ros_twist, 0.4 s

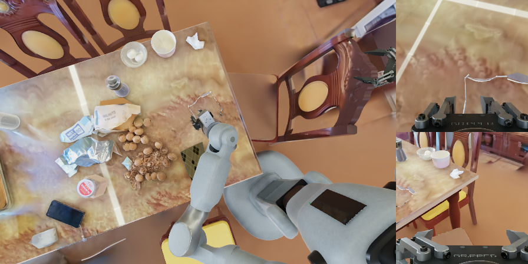R 300 -452 296, 75 34 -57, 39 -92 -4, 102. L 575 85 63, 54 -3 -84, -4 -100 0, 36. Camera 427 191 1102, 7 -6 -100, -65 -76 0

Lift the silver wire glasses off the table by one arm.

right_twist: {linear: {x: 0.000, y: 0.000, z: 0.000}, angular: {x: 0.00, y: 0.00, z: 0.00}}
right_gripper: {position: 0.102}
left_twist: {linear: {x: 0.025, y: 0.001, z: -0.040}, angular: {x: 0.00, y: 0.00, z: 0.00}}
left_gripper: {position: 0.036}
